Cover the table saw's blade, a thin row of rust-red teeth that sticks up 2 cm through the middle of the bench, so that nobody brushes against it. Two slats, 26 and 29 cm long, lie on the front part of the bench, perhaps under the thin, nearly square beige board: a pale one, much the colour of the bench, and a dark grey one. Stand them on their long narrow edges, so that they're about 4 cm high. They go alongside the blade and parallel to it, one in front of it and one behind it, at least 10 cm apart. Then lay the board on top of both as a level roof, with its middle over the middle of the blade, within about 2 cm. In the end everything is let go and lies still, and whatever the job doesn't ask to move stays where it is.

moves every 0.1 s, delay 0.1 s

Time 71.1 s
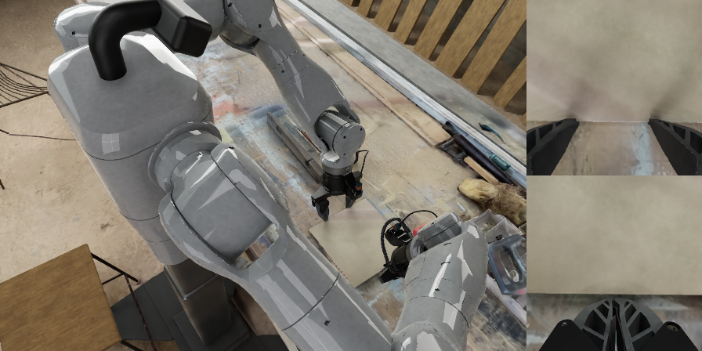C553 R577710336487597522586500552000e542617265 L553710377513597478415500448069e492599427

R495499507 L504495489497500499500
R494498508501498501500 L504495489497501499500
R492498511502497501500 L505494487497501498500
R491498512503497502500 L504494488497501498500
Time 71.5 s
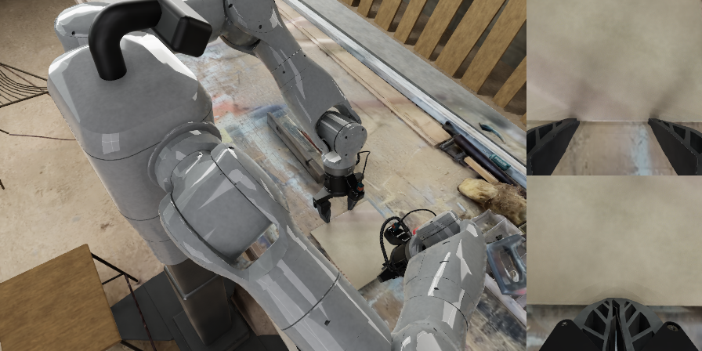C553 R577710337487597521585500552000e542617265 L553710376514596477415500448069e492599427

R489497514503497502500 L504494488497501498500
R489497514503498502500 L504494488497501499500
R490497513503498502500 L504494488497501499500
R490498513503497502500 L505494487497501498500
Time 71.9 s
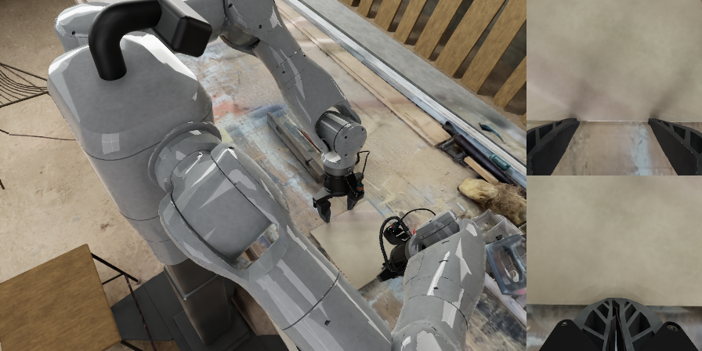C553 R577710337487597521585500552000e542617265 L553710376513596477415499448069e492599427

R490498513503497502500 L505494487497501498500
R490498513503497502500 L505494487497501498500
R490498513503497502500 L504494487497501498500
R490498513503497502500 L504494487497501498500
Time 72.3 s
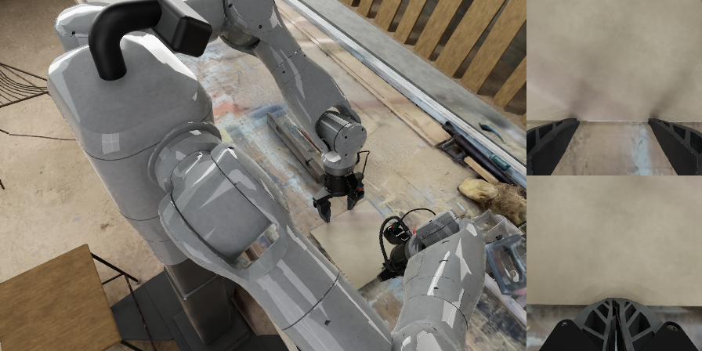C553 R577710337487597521585500552000e542617265 L553710376514596477415500448069e492599427

R490498513503498502500 L504494487497501499500
R490498513503498502500 L504494487497501499500
R490498513503498502500 L505494487497501498500
R490498513503497502500 L505494487497501498500
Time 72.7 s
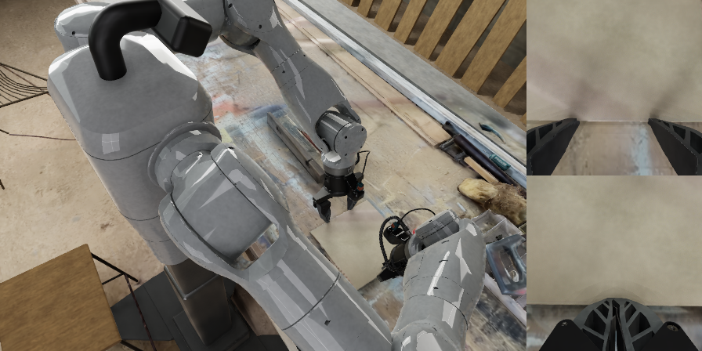C553 R577710337488597521585499552000e542617265 L553710376514596477415500448069e492599427

R489498512503497502500 L504494487497501498500
R489498512503497502500 L504494487497501499500
R489498512503497502500 L504494487497501499500
R490497512503498502500 L505494487497501498500
R490497512503498502500 L505494487497501498500
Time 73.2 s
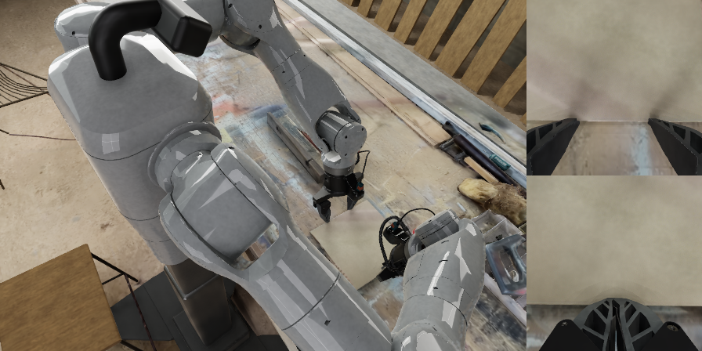C553 R577710337488597522585499552000e542617265 L553710376513596477415500448069e492599427

R490498512503498503500 L504494486497501498500
R490498512503497503500 L504494486497501498500
R490498512503497503500 L504494487497501498500
R490498513503498502500 L505494487497501499500
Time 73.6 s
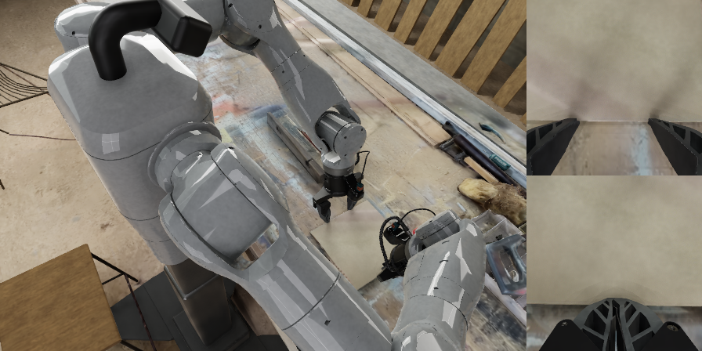C553 R577710337487597522585500552000e542617265 L553710376514596478415500448069e492599427

R490498513503498502500 L505494487497501499500
R490498512503498502500 L505494487497501498500
R489498512503498502500 L504494487497501498500
R489498512503497502500 L504494487497501498500
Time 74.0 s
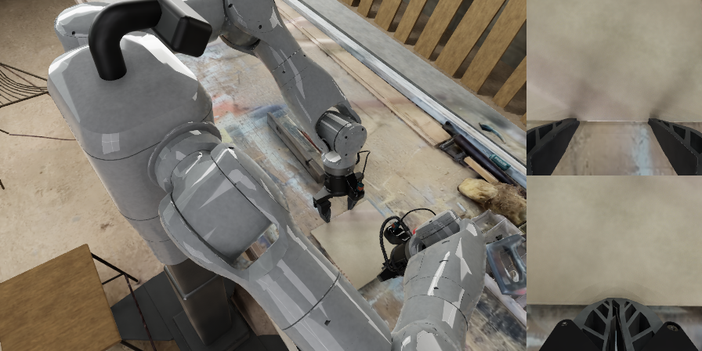C553 R577710337487597522585499552000e542617265 L553710376514596478415500448069e492599427

R489497512503497502500 L504494487497501499500
R489497512503497502500 L504494487497501499500
R490497512503497502500 L504494487497501498500
R490498512503498502500 L505494486497501498500
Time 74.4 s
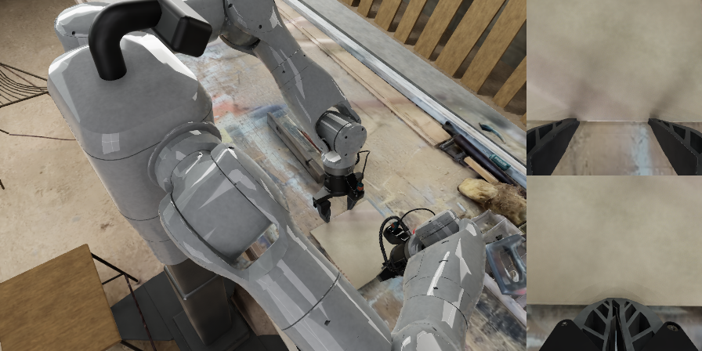C553 R577710337488597522585499552000e542617265 L553710376514596478415500448069e492599427

R490498512503498502500 L505494487497501498500
R490498512503498503500 L505494487497501499500
R490497512503498503500 L504494486497501499500
R490497512503497502500 L505494487497501498500
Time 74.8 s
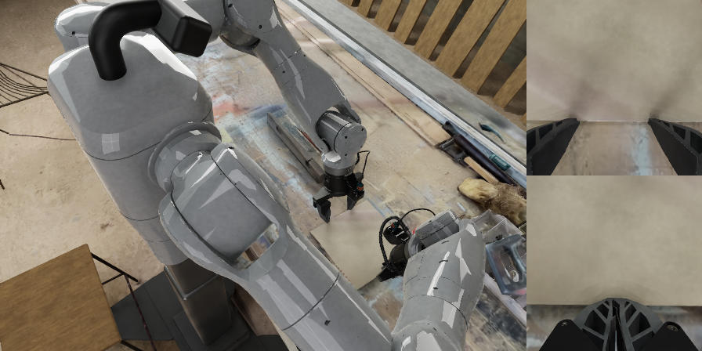C553 R577710337487597522585499552000e542617265 L553710376513597477415500448069e492599427

R490498512503497502500 L505494487497501498500
R490498512503497502500 L504494487497501498500
R488488514503497502500 L505484484496501498500
R486479516504497503500 L506474481496501498500
R488470516504497503500 L508463482496501497500
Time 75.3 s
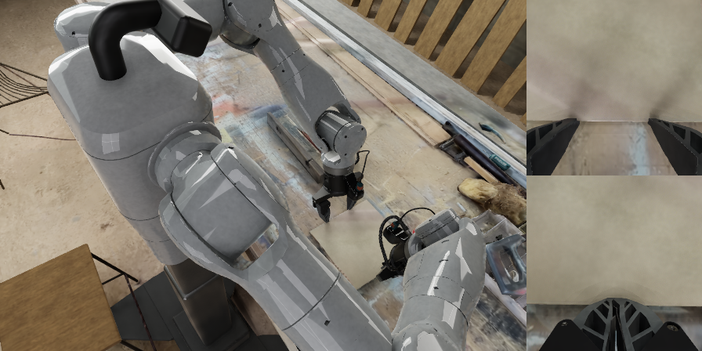C553 R577707337487597521585500552000e542616264 L553707376513597478415499447069e491597428

R488465515504497502500 L508458483496502497500
R487465521504497502500 L507459489496502497500
R485468526503496502500 L505462494496502497500e491484513
R481476537504496502500 L501471506496501497500e486488518
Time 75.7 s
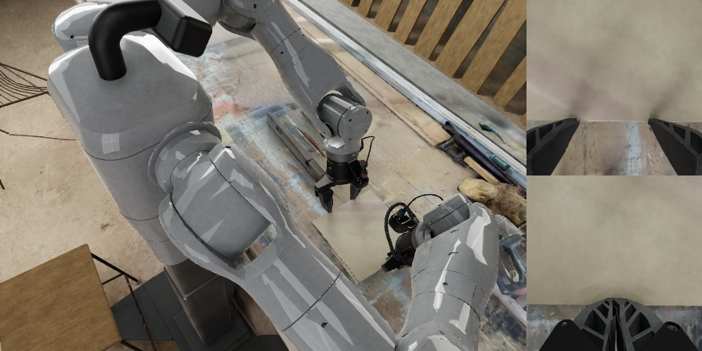C553 R576695339487597521585500552000e543613264 L552695378513597478415500448069e489590432

R479483546504496502500 L499477515496501497500
R476490556504496503500 L495485525496502497500
R474493561504496503500 L494490531496502497500
R473495563504496503500 L492492533497502498500
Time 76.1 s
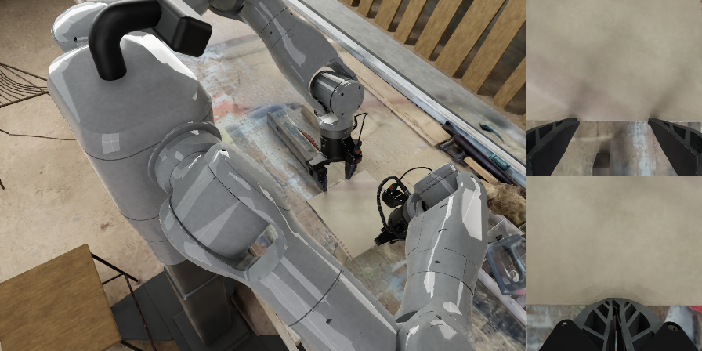C553 R573692351488597521586500552000e545617270 L549692390514596477415500448069e482586439

R473495562503496502500 L493492532497502497500e476500522
R473494561503496502500 L493492531496502497500e474503521
R474494560503496502500 L493493529495501498500
R474494561503496503500 L494493531496502498500
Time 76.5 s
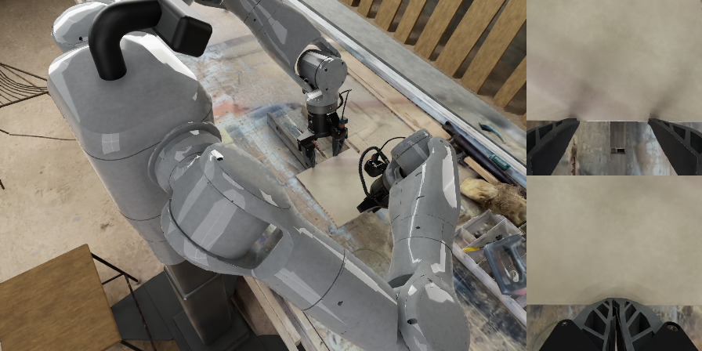C553 R567692371488597521586499552000e550624284 L543692410514596478415500448069e472585448

R474493562504496502500 L494493532497502498500
R474492562504496502500 L494493531497502497500e479503513
R474492561503496502500 L494493531496502497500e478506512
R475492561503496502500 L495494530495502498500
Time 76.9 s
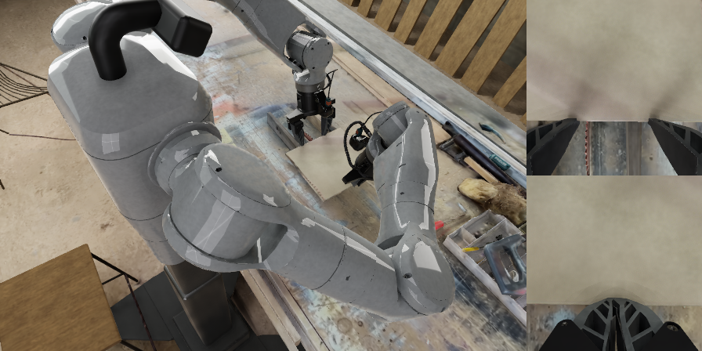C553 R561692393487597522586500552000e552628303 L537692432514597478415500447069e462585453

R474492561503496502500 L496494530496502498500
R473491561503496501500 L495495530496502498500
R473491561503496501500 L496495529496502497500e487508506
R475494554503496502500 L499499522496502497500e491512505
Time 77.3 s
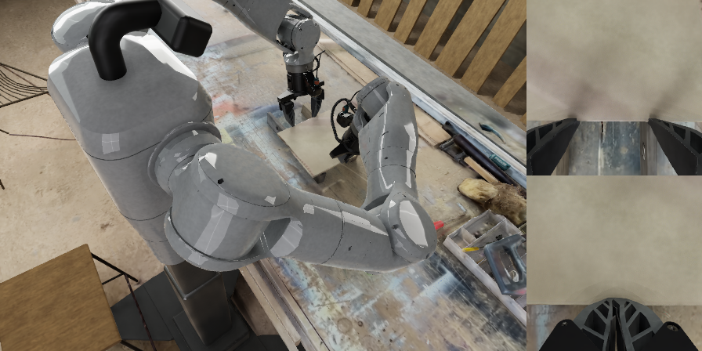C553 R556692410487597522585500552000e551629319 L532692449514597478415500447069e457586456

R477498545503497502500 L501503513496502497500
R480502533503496502500 L505505501496502498500
R481504525503496502500 L506508493496502498500
R483503517503496502500 L509507485496503498500
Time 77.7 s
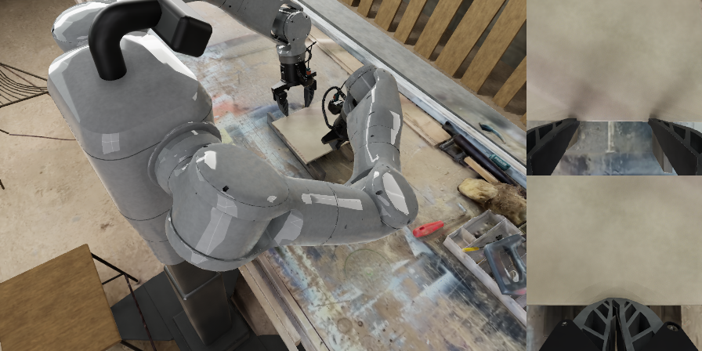C553 R553696423487597522585500552000e547629332 L528696461515596478416500446069e454590457

R483502513503496502500 L510506481496503498500
R484499512503497502500 L511502480496503498500
R483497512503497503500 L510500480496503498500
R484494512503496503500 L511497480496504497500
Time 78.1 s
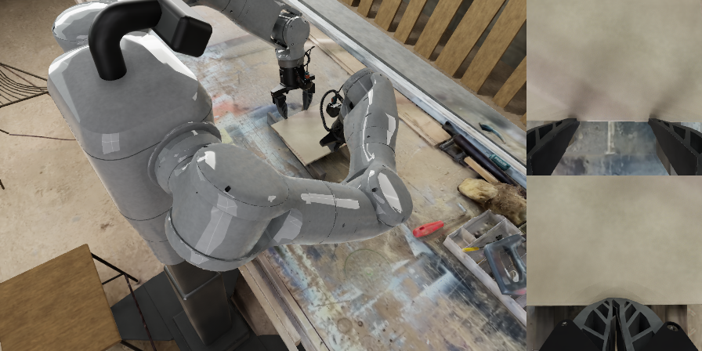C553 R553699423487597522585499552000e546630333 L528699461514597478416500446069e455592457

R484493512503496503500 L511497480496503497500
R483493512503496502500 L510497480496503498500
R483493512503496502500 L510497479496503498500
R483493512503496502500 L510497479496503498500
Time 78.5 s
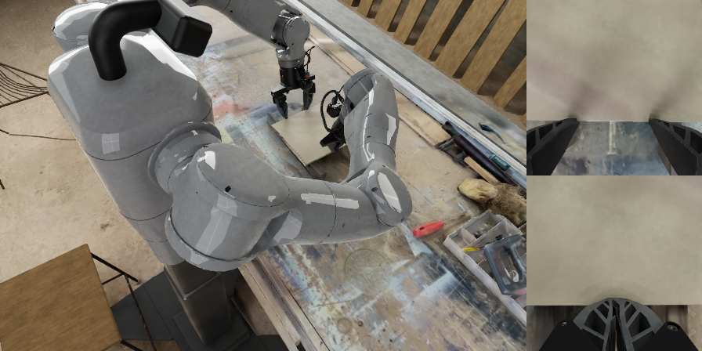C553 R553699423487597522585499552000e546630333 L529699462515596478416501446069e455592457

R483493512503496502500 L510497479496503498500
R483493512503496502500 L510497479496503498500
R483493512503496502500 L510497479496503498500
R485494510503497502500 L508498482496503498500
R487495509502497502500 L507498485497502499500
R490496506501498502500 L505499488
R494498504 L503500492499501500500
R497499501501498501500 L501500496
R500500499500499500500 L499501499500501501500
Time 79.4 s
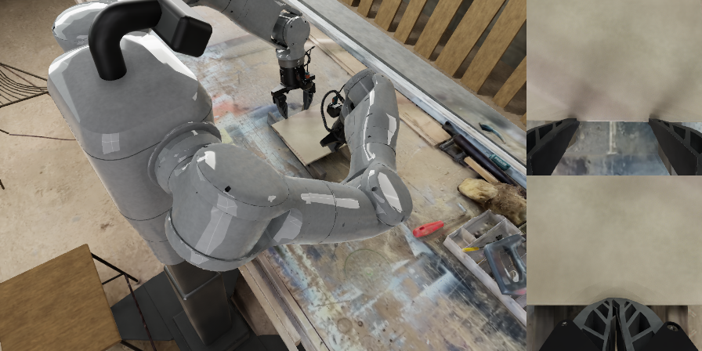C553 R553699423486596522585500553000e546629333 L528699462514597478416500446069e455592457

R503496495 L498496504
R506492491 L496492508
R508480488500500500540 L495480513501499499509
R508471488500500500540 L493470515501499499509
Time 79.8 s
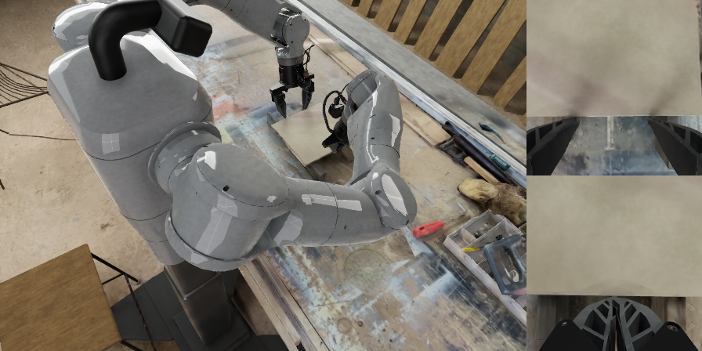C553 R554696420485596522585501553010e549627330 L526696464513597478415500447073e453590457

R510462488500500499540 L493461515500500500506
R510458487500500499540 L494458515e480487504
R509462490501500499535 L496462513e481491504
R508469491500500499520 L499468509
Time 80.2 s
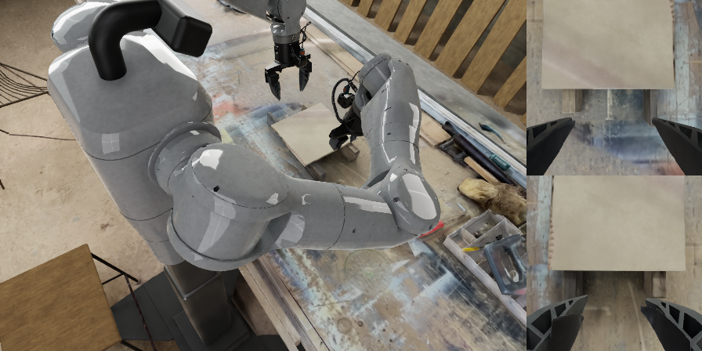C553 R558681415486596522585500553071e553622325 L523681469512597478415499447078e448585459

R505483495500500500507 L500482505
R503493499e504491498 L501492503
Re503494499 L500498500
R502499499
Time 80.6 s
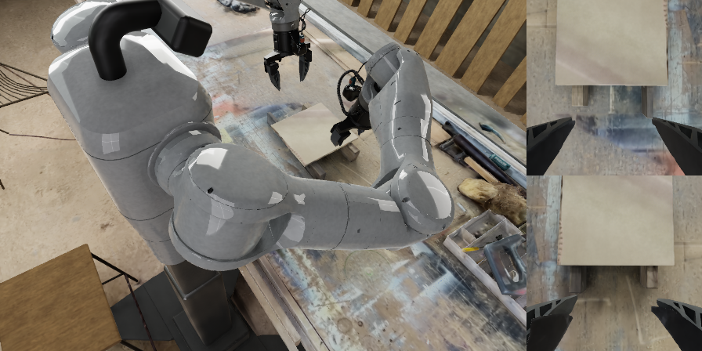C553 R558677414485596522585501553078e555618323 L523677470513597478415499447078e445584459

hold
L500498501
hold
hold
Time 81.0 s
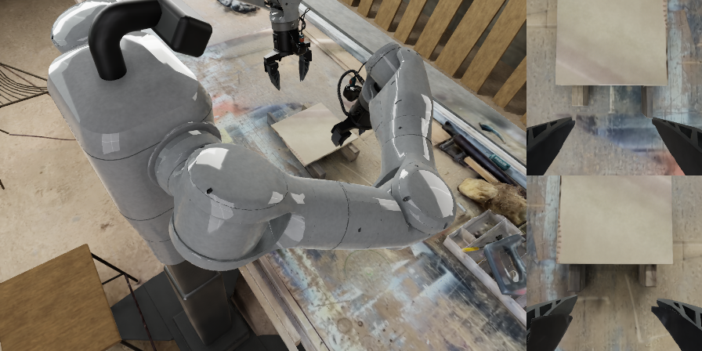C553 R559677414486596522585500553078e556617323 L523677470513597478415499447078e445584459

hold
hold
hold
hold
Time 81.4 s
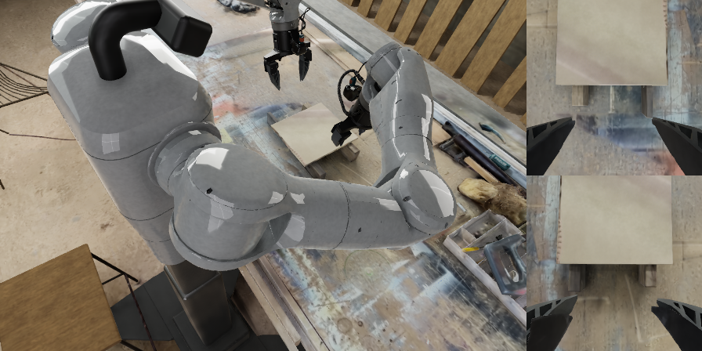C553 R559676414486596522585500553078e556617323 L523677470513597478415499447078e445584459

hold
hold
hold
hold
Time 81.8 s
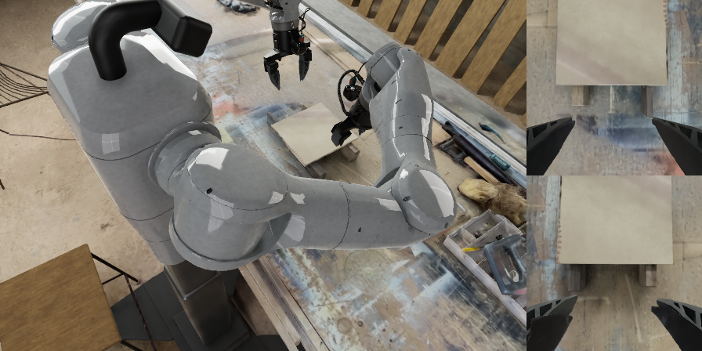C553 R559676414486596522585500553078e556617323 L523677470513597478415500447078e445584459

hold
hold
hold
hold
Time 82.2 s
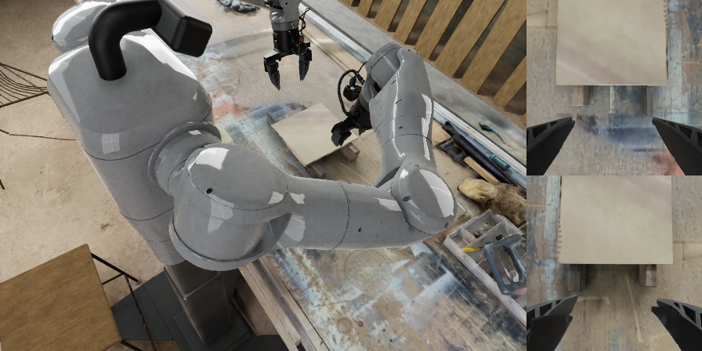C553 R559676414486596522585500553078e556617323 L523677470513597478415500447078e445584459

done
